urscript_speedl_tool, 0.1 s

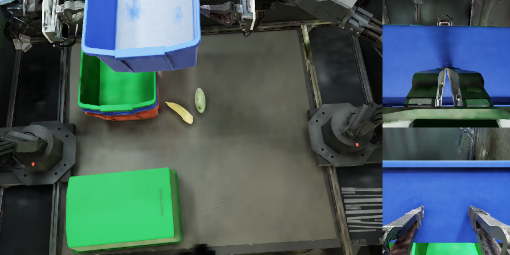R 12 588 488, -100 3 -3, -3 -1 100, 63. L -208 606 478, 100 3 6, -6 1 100, 0. Camera 1061, -1 95 31, 100 1 0

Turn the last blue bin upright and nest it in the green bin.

speedl(in_tool([-0.091, 0.021, 0.096, -0.05, -0.14, -0.03]), a=5) # right
rq_move(8) # right
speedl(in_tool([0.094, 0.025, -0.106, -0.07, 0.16, 0.05]), a=5) # left
rq_move(255) # left
